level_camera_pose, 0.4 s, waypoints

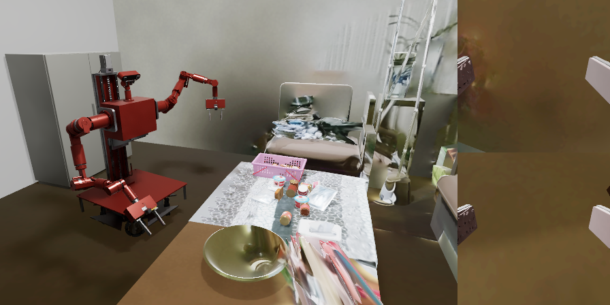R -381 914 1345, 64 67 -38, -51 0 -86, 94. L -114 621 2552, 1 99 -12, -98 -1 -17, 94. Base. Head 0 32. Camera 847, 0 34 94, 100 0 0
R405728586564567462449500414094 L472655888501599488402499483094 B500500500 E500500

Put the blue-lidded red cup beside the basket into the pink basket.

L472655888501599488401499484094 B519495485
